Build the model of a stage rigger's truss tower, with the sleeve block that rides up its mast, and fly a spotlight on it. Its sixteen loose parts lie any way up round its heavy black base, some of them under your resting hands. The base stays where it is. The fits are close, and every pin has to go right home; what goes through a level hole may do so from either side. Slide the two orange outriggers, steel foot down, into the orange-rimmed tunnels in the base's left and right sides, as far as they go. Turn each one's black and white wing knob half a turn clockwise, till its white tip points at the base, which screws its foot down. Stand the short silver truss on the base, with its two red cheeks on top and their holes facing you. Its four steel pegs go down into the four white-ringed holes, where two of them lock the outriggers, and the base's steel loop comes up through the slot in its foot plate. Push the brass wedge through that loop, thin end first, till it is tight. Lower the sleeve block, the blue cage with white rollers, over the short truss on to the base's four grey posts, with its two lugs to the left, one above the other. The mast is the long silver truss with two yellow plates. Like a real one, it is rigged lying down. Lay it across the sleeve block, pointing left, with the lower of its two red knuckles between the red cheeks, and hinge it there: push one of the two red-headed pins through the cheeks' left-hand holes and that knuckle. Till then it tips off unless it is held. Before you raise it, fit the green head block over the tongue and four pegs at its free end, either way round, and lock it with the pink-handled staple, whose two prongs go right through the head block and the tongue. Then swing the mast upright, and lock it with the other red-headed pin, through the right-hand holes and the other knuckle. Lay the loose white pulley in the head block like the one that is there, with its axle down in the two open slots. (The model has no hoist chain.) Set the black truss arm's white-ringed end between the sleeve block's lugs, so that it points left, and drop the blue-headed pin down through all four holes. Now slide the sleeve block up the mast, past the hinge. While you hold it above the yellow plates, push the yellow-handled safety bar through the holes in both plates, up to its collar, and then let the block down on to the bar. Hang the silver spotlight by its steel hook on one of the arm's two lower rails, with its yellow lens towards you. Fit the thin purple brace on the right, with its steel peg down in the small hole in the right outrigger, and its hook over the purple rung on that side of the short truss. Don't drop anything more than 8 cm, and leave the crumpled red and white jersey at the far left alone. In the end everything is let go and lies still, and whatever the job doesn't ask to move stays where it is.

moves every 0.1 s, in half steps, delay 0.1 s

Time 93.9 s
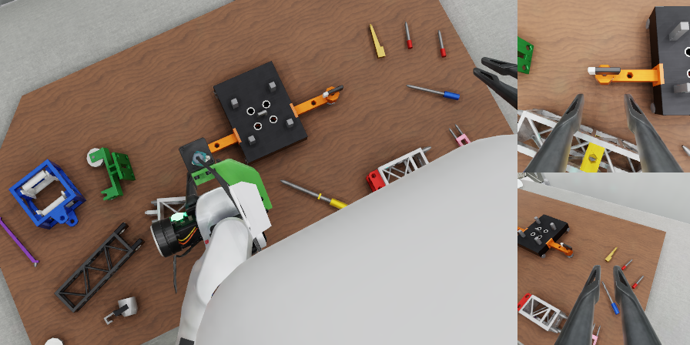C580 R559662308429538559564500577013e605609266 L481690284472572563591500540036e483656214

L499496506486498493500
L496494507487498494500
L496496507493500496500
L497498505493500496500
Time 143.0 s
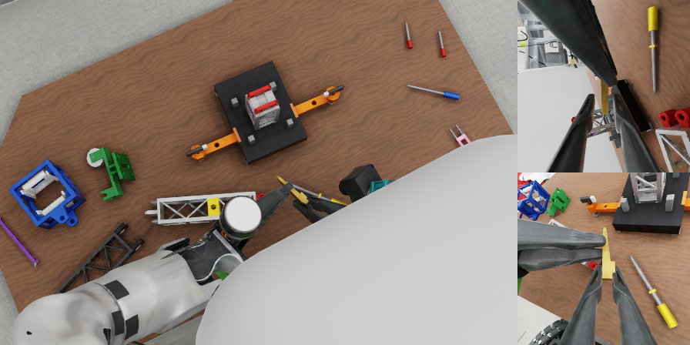C580 R511683274428551548569538562009e577655230 L508682275569537563476593472018e457632232

L505502504
L506502505
L506502505e504510493
L505502504e502512492
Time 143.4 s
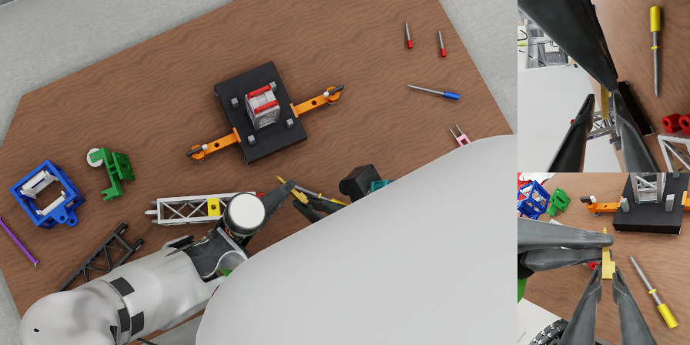C580 R511683274428551548569538562009e577655230 L509682276569536563476593472018e458633232

L500502504
L502502505
L505502504
L505502503
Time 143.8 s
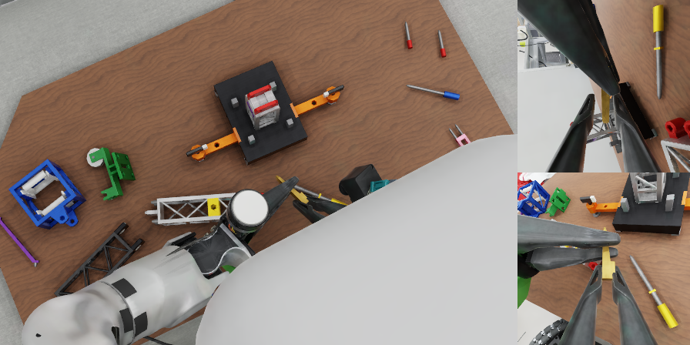C580 R511683274428551548569538562009e577655230 L510683277569536563476593472018e459634232

L505502504
L503502504
L504502502
L505502504
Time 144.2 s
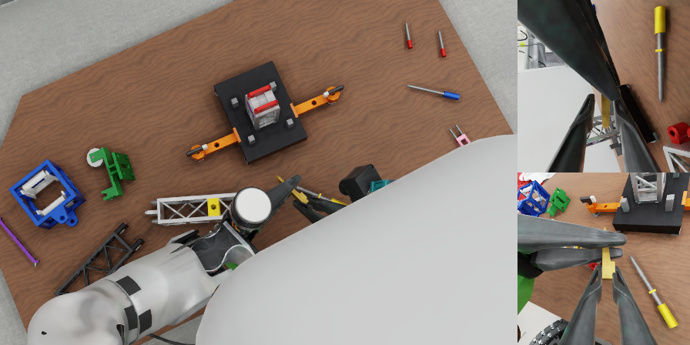C580 R511683274428551548569538562009e577655230 L511683277569536563476593472018e460635232

L505502504
hold
hold
hold
